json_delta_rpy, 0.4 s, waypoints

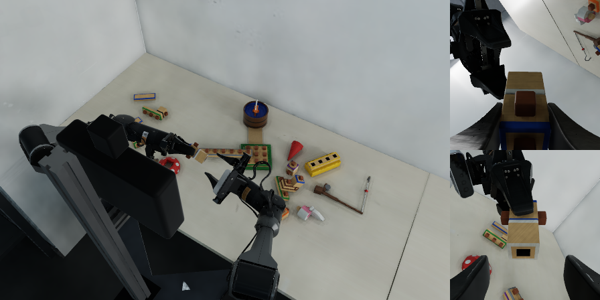R 164 -50 288, 23 97 -11, 82 -13 56, 58. L 172 40 288, 24 -96 -15, 60 27 -76, 31. Camera -346 -411 1176, 51 33 -79, 53 -85 -1

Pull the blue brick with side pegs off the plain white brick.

{"right": {"position": {"x": 2.9, "y": 0.1, "z": -0.4}, "rotation": {"roll": 0.1, "pitch": -0.1, "yaw": -0.5}, "grip": 0.58}, "left": {"position": {"x": 4.9, "y": -0.3, "z": -0.8}, "rotation": {"roll": 0.5, "pitch": 0.1, "yaw": 0.5}, "grip": 0.00}}
